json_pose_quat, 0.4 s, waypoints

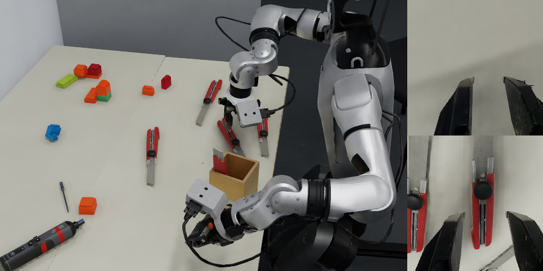R 239 -55 75, 5 -13 -99, 88 47 -2, 32. L 259 321 75, 71 -18 -68, -24 -97 1, 23. Camera 87 1010 819, 17 -79 -59, -98 -21 0
{"right": {"position": [0.239, -0.055, 0.075], "rotation": [0.057, 0.513, 0.856, -0.044], "gripper": 0.032}, "left": {"position": [0.259, 0.321, 0.075], "rotation": [0.052, 0.911, -0.109, 0.394], "gripper": 0.023}}

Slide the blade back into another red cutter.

{"right": {"position": [0.241, -0.057, 0.066], "rotation": [0.058, 0.510, 0.857, -0.042], "gripper": 0.016}, "left": {"gripper": 0.024}}
